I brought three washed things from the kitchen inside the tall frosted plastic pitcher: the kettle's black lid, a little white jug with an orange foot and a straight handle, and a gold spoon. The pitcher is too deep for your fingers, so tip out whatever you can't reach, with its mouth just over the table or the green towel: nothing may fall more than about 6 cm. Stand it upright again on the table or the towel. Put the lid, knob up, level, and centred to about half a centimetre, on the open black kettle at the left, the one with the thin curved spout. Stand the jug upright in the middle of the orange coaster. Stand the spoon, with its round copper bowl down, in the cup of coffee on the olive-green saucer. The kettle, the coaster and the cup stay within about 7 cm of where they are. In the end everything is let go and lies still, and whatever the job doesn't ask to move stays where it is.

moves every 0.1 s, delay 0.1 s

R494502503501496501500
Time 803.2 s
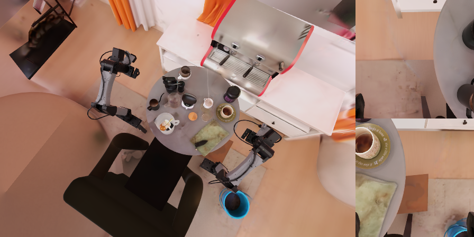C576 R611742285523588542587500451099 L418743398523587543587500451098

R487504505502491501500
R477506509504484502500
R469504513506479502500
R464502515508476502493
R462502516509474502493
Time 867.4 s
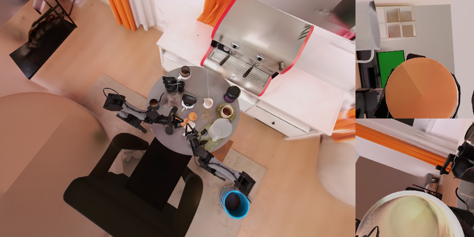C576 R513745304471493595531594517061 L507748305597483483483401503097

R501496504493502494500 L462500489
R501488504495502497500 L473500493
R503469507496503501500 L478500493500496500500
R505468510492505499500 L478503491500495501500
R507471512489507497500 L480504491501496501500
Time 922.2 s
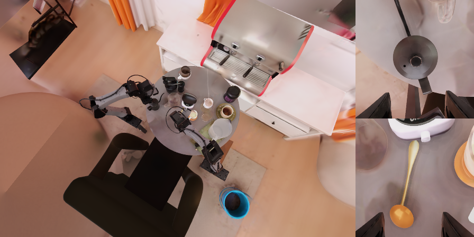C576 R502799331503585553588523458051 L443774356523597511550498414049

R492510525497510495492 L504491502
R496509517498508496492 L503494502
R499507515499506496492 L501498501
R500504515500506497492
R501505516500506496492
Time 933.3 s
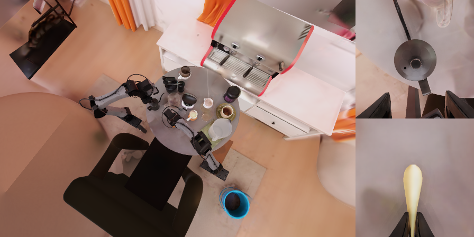C576 R498817334517590541585507448008 L444772357524596511550498413049

R482482466502497504500
R482484469502497504500
R485486475503498504500
R488487478502498504500
R489488480502498504500
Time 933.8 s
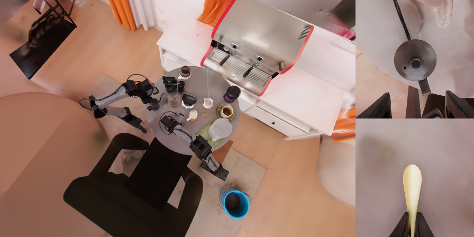C576 R492817322514590542588508453008 L444772357524596511550498413049

R491490482502499504500
R492492483501499503500
R492493484
R493495484
R494495485
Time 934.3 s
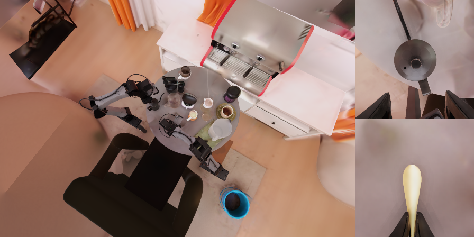C576 R491817319513589544588510454008 L444772357524596511550498413049

R494497485
R494498485499498502500
R494498485499498502500
R495498485498498502500
R495498486498499502500
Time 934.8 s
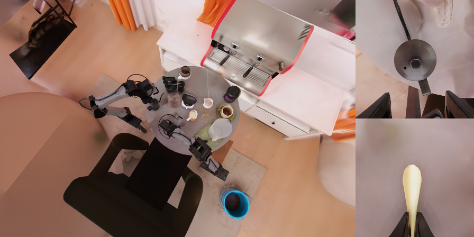C576 R490817318513588546588511454008 L444772357524596511550498413049

R496498486498499502500
R496498486498499502500
R496498486497499502500
R496498486497499502500
R496498486497499502500
R496498486497498502500
R496498486497498502500
R496498486497498502500
R496498486497498502500
R496498486497498502500
R496498489
R497498493
R498497494
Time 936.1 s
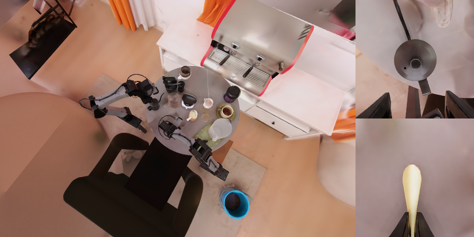C576 R490817316512588545589511455008 L444772357524596511550498413049

R498497494
R497498494
R497497495
R498497495
R497497495
R498498495
R498497495
R498497495
R497497495
R498497495499500502529
R498497495499500502529
R499497495499500501516
R501498496
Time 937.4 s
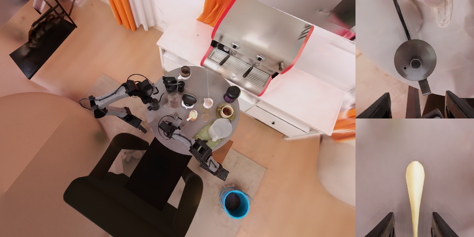C576 R489816315511589545589512456035 L444772357524596511550498413049

R501496496494500502500
R501494496490500504500
R499492497485499506500
R496490501481499509500
R493489505480498511500
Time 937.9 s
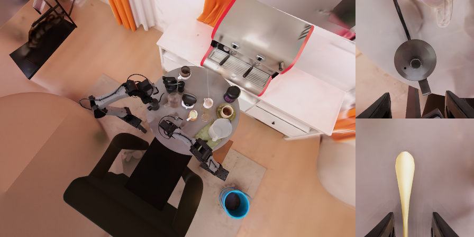C576 R490817312510594534589507455035 L444772357524596511550498413049

R490491509480498512500
R491494507479497512500
R490496507479497512500
R490496507479496512500
R490497507480496513500
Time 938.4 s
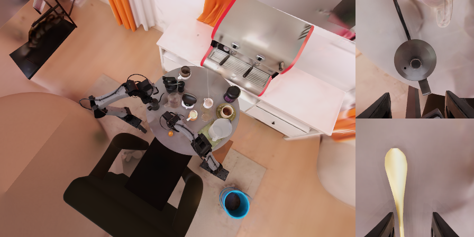C576 R491816312501600502589500454035 L444772357524596511550498413049

R490498507482497512500
R491499507484497512500
R491499508489497510500
R492499508493498508500
R494499507497498506500
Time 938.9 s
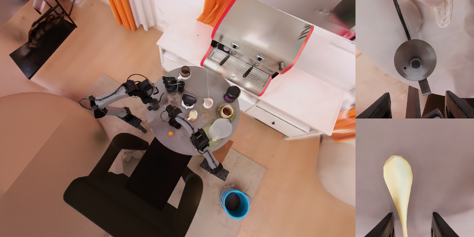C576 R490817312491597478590498456035 L444772357524596511550498413049

R496499506500499504500
R497499506
R499499506
R500499506
R500499506
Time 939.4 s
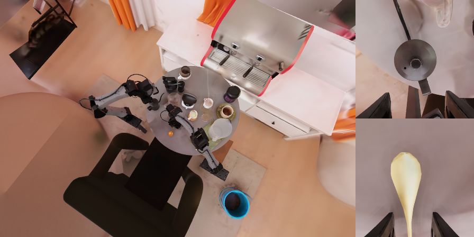C576 R488817312489596475590499457035 L444772357524596511550498413049

R500499506
R500499506
R500498506
R500499505
R500499504
R500499503
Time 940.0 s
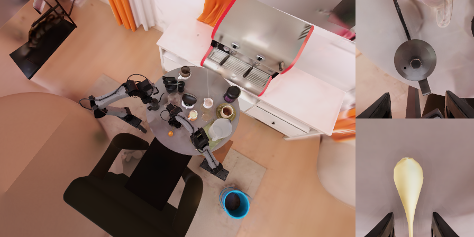C576 R489817313488596475590500457035 L444772357524596511550498413049

R500499503
R500499503
R500499503
R500499503
R500499502
R500499502
hold
R500499502
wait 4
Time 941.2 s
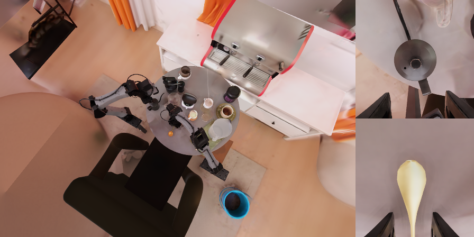C576 R488817313488596476590501457035 L444772357524596511550498413049

R501502501500500500495
R502505501500500500495
R502505501500500500490
R502505500500500499490
R502505499500500499490
R501505498499500499490
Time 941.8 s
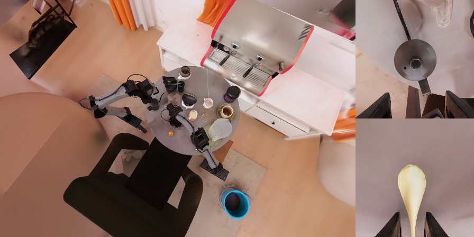C576 R489817314487596476590501456022 L444772357524596511550498413049

R501505498499500499490
R501505498499500499492
R501505498499500499494
R501505498499500499495
R501505498499500499495
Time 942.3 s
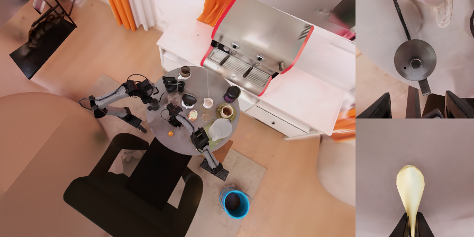C576 R489817314487596476590501456008 L444772357524596511550498413049

R500504498500500499495
R501504498500500499495
R501504498499500500505
R500504498
R500504498
R501505498
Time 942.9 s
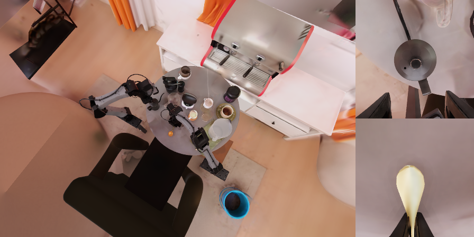C576 R489817314487596476590501456007 L444772357524596511550498413049

R501504498
R501505498
R501505498
R501504498
R501505498
R501505498
R501504498
R501505498
R501495499
R502487499
R503472507502500503500
R505458513504500506500
R510446525508500511500
R513437532510499515500
R517430537513498518500
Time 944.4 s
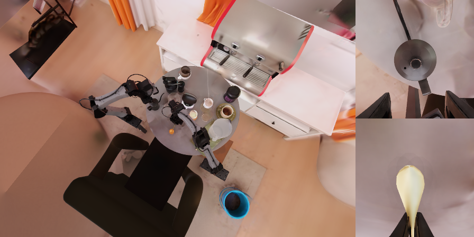C576 R492810319484596477589504455007 L444772357524596511550498413049

R518424540517497521500
R521424539519496521500
R524425537521495521500
R527428535522494520500
R529431533524493519500
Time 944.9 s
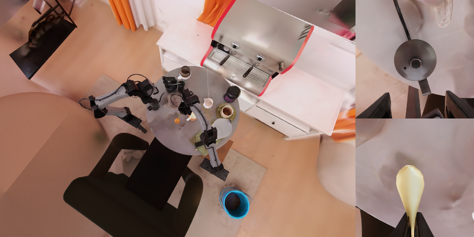C576 R503792337464593493585530457007 L444772357524596511550498413049

R527437529525493517500
R525441521523493514500
R522450511519493511500
R523458509518493510500
R526463508519494509500
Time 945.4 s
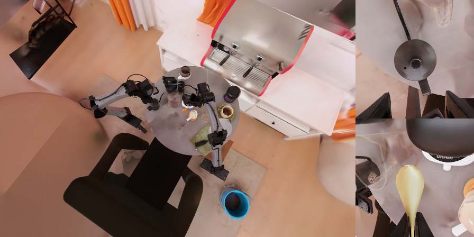C576 R517777352449585516580553471007 L444772357524596511550498413049

R525464506518495508500
R527461503519495507500
R528460502520494506500
R524463499518494505500
R526464498520494504500
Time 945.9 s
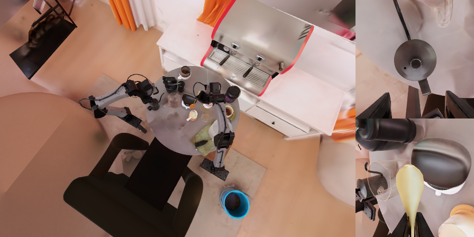C576 R531771360443575533576563486007 L444772357524596511550498413049

R528465498522494503500
R523467495519495503500
R526467493520495502500
R528467491521494501500
R522470489518494500500
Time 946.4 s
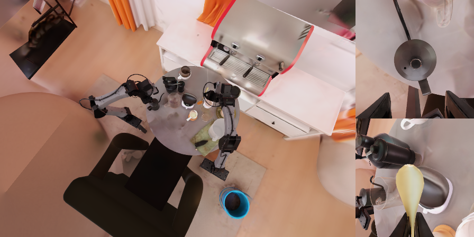C576 R545766365441565549575566502007 L444772357524596511550498413049

R525470488520495499500
R527471487523495498500
R520474485518495499500
R523475483518495497500
R525477482522495495500
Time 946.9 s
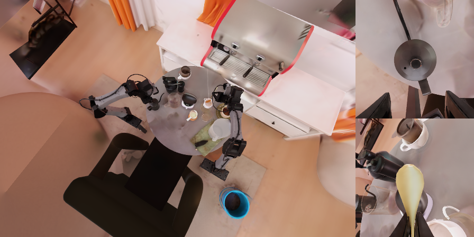C576 R559763365443554562577561518007 L444772357524596511550498413049

R517478482518495496500
R520481479518495495500
R522483478521495493500
R515485479517495495500
R517488476517496494500
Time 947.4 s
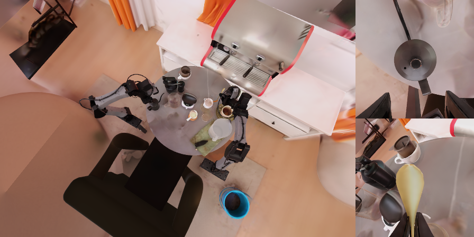C576 R573762363446542573581550531007 L444772357524596511550498413049

R518490475520496491500
R511490477515496493500
R513494475515496492500
R514497473519496490500
R510496474515496492500
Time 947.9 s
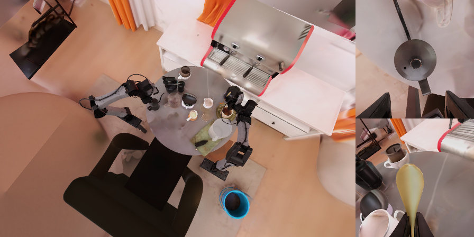C576 R583764358450532581586533540007 L444772357524596511550498413049

R510502473513497492500
R507501474515496490500
R508503473514497490500
R502498479510497493500
R498496482509496494500
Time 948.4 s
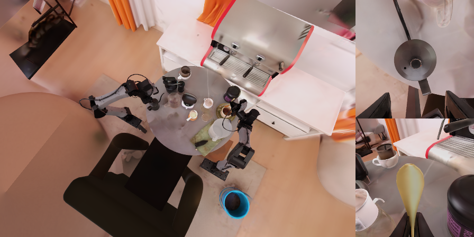C576 R592770352454524586589517543007 L444772357524596511550498413049

R497495483509496494500
R498498482508497495500
R498499484506497496500
R497499486505497497500
R496498487505497497500
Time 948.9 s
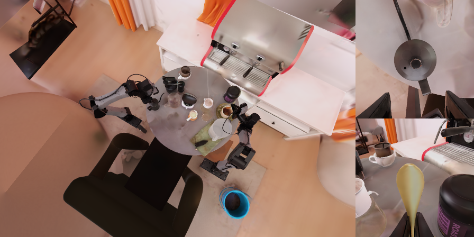C576 R595773348455519587589506544007 L444772357524596511550498413049

R495501487504498498500
R495503488503498498500
R496503488503498498500
R496502489502498499500
R495502491
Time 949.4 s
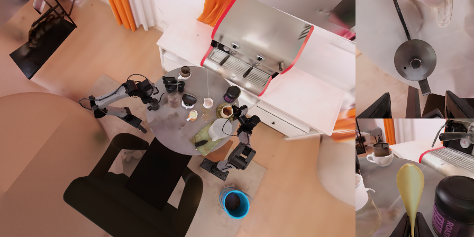C576 R597773346456516589590500544007 L444772357524596511550498413049

R493501492
R493500493
R493500493
R493500493
R493500493
R493500493
R495499494
R496496496
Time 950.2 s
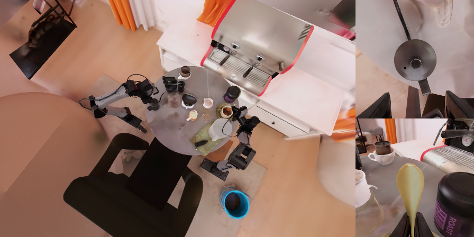C576 R596775344455517588589501545007 L444772357524596511550498413049

R498494497
R499494498
R499493498
R499493498
R499493498
R499493498
R499494499
R499493499
R499494499
R499495499
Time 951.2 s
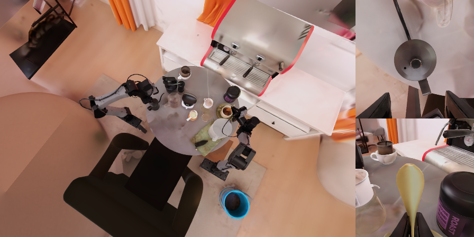C576 R595775344455516588589501546007 L444772357524596511550498413049

R499495499
R500495499
R500495499
R500495499
R499495500
R499495500
R499502500
R499508501
R499518502
R499529503
R499538504496500502500
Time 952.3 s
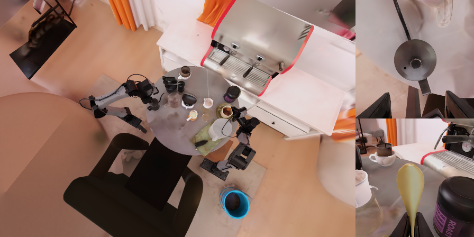C576 R595775344455513588589496546007 L444772357524596511550498413049

R498538504495500503500
R498531504496500502500
R498523503497500502500
R498521503497500502500
R498520503497500502500
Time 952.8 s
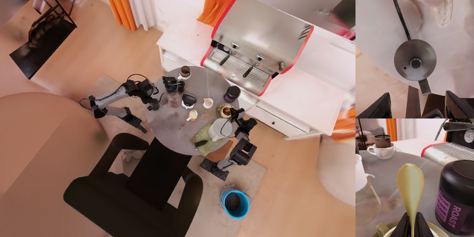C576 R596784344455515588589498546007 L444772357524596511550498413049

R498521503497500502500
R498520502497500502500
R497519502497500502500
R497518502497500502500
R497518502496500502500
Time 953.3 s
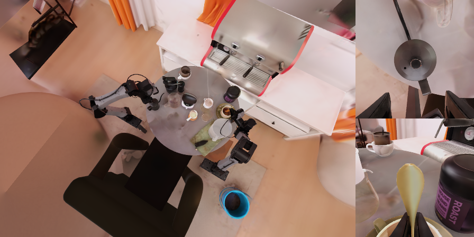C576 R596787345455514588589498546007 L444772357524596511550498413049

R497517502496500502500
R497514502497500502500
R497513502497500502500
R497512502497500502500
R497512502497500502500
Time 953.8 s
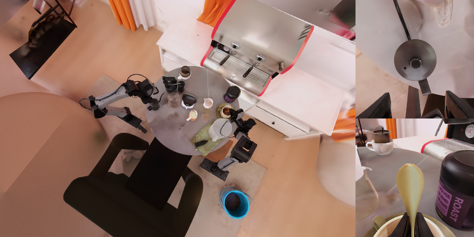C576 R596789345455515588589498546007 L444772357524596511550498413049

R497512502497500502500
R497512502497500502500
R497511502497500501500
R497511502497500501500
R497509502
R497508502
R497509502
R497508502
R497508502
R497508502
R497508502
R497508502
R498507502
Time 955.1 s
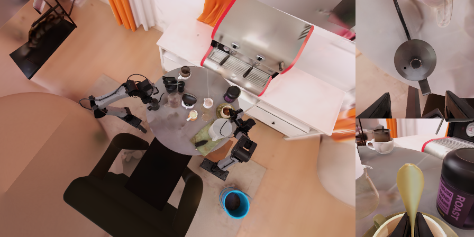C576 R596790345455515588589499546007 L444772357524596511550498413049

R500505501
R501502501
hold
hold
hold
R500500501500500500538
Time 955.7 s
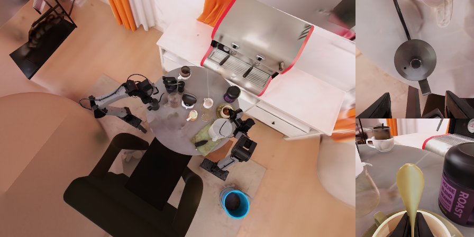C576 R595792345454517587589500546007 L444772357524596511550498413049

R500500501500500500538
R500500501500500500521
hold
hold
hold
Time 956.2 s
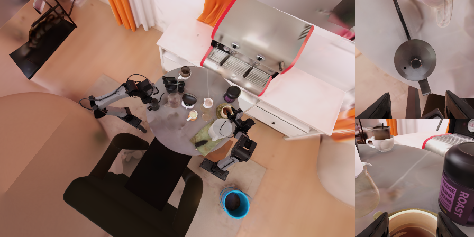C576 R595792345455517587589500546045 L444772357524596511550498413049

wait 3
R504496494
R507493487
R511484479
R513472472
R512460471505499497500
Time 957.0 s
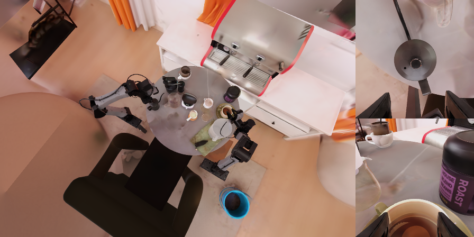C576 R597793342455520587589505545045 L444772357524596511550498413049

R509456473507497496500
R505464478506497497500
R502472483505497498500
R500479488504497498500
R499483491504497498500
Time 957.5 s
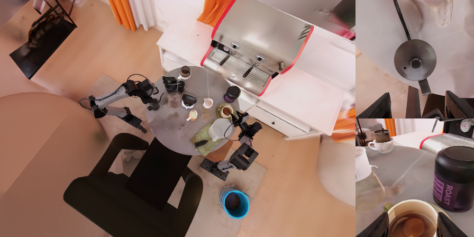C576 R601784335456519588590504544045 L444772357524596511550498413049

R500484493505498497500
R500484495505498497500
R500484495505499498500
R501484495505499498500
R500485494504499498500
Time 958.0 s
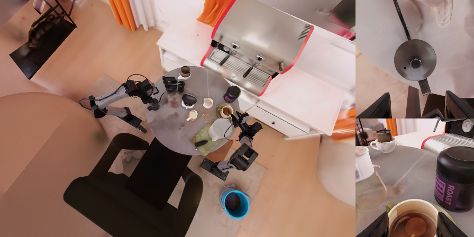C576 R601784335455519587589504545045 L444772357524596511550498413049

R500486494504499499500
R500485494504498499500
R500486494504498499500
R500486494504499499500
R501486494504499498500
R501486494503499498500
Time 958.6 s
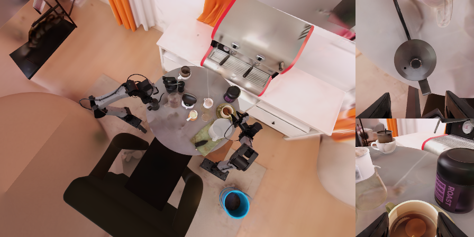C576 R601783335455519587589503546045 L444772357524596511550498413049

R501486494503499498500
R501485495504499498500
R502484496505499498500
R502483496505499498500
R502484495505499498500
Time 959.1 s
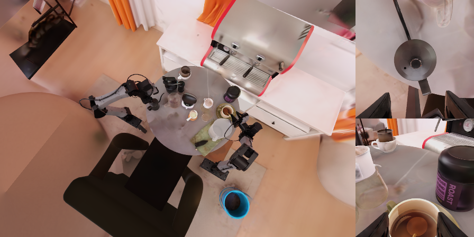C576 R601784334454519587589504546045 L444772357524596511550498413049

R502484495505499498500
R502484495504499498500
R501485495504499498500
R501485495504499498500
R501484496504499498500
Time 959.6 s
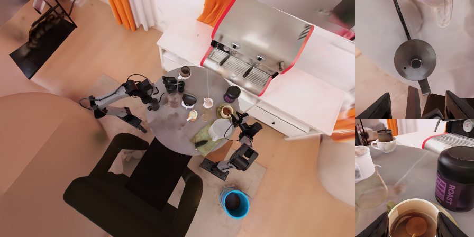C576 R601784334455519587589504546045 L444772357524596511550498413049

R501484496505499498500
R501484495505499498500
R501484495504499498500
R501485495504499499500
R501485495504499498500
R501485495504499498500
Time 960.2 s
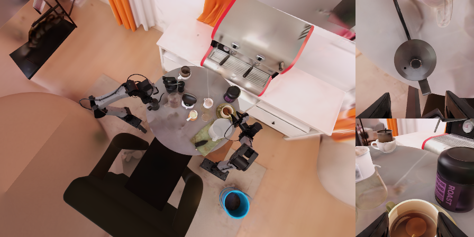C576 R601784334455519587589503546045 L444772357524596511550498413049

R501485495504499498500
R501485495504499499500
R501485495504499499500
R501485495504499498500
R501485495504499498500
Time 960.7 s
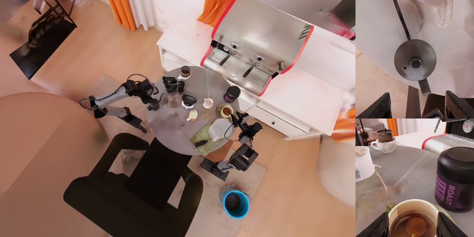C576 R601784334455519587589503546045 L444772357524596511550498413049

R501485495504499498500
R501485495504499498500
R501485495504499499500
R501485495504499499500
R501485495504499498500
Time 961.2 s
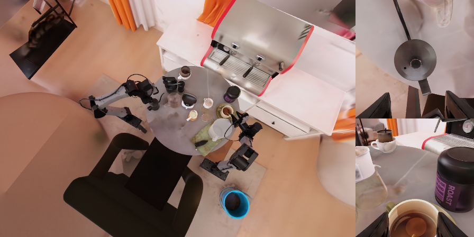C576 R601784334455519587589503546045 L444772357524596511550498413049

R501485495504499498500
R501485495504499498500
R501485495504499499500
R501485495504499499500
R501485495504499498500
R501485495504499498500
R501485495504499498500
R501485495504499499500
R501485495504499499500
R501485495504499498500
R501485495504499498500
done
